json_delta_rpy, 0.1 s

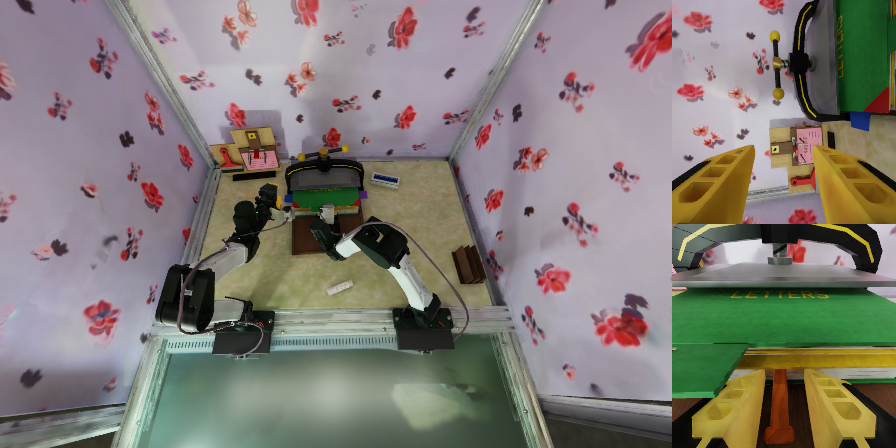R 419 21 39, 95 0 -30, 1 -100 4, 37. L 392 192 226, 92 -36 -12, -12 4 -99, 55. Camera -167 -2 963, 50 -1 -86, -2 -100 0

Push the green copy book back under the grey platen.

{"right": {"position": {"x": 10.8, "y": 0.4, "z": -1.3}, "rotation": {"roll": -0.2, "pitch": 0.1, "yaw": 0.0}, "grip": 0.41}, "left": {"grip": 0.61}}
